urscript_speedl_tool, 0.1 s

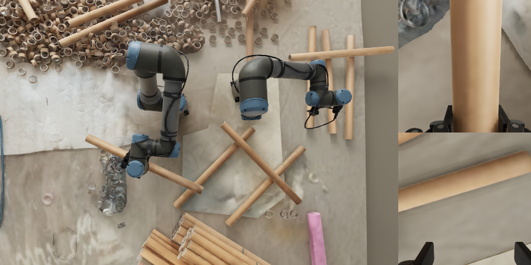R 762 1511 213, -1 100 1, -32 0 -95, 87. L -195 1487 -130, -1 100 0, 42 0 91, 46. Camera 1663, 7 100 3, 100 -7 0

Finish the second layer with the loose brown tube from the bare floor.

speedl(in_tool([0.093, -0.214, 0.001, 0.01, 0.02, -0.35]), a=5) # right
rq_move(0) # right
speedl(in_tool([-0.280, -0.003, -0.005, -0.01, 0.01, 0.36]), a=5) # left
rq_move(236) # left
